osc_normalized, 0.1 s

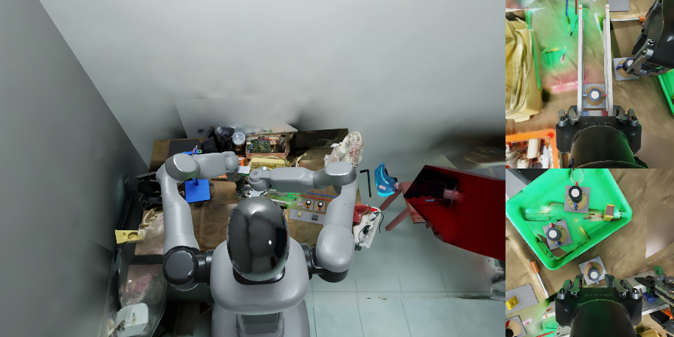R 405 -34 46, 0 1 -100, 55 83 0, 43. L 502 30 26, -7 -26 -96, -96 26 0, 65. Camera -193 9 1502, 49 -1 -87, -6 -100 -2

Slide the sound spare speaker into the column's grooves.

[-0.002, -0.003, -0.016, 0.000, 0.000, 0.000, 0.15, 0.000, 0.000, 0.000, 0.000, 0.000, 0.000, 0.53]
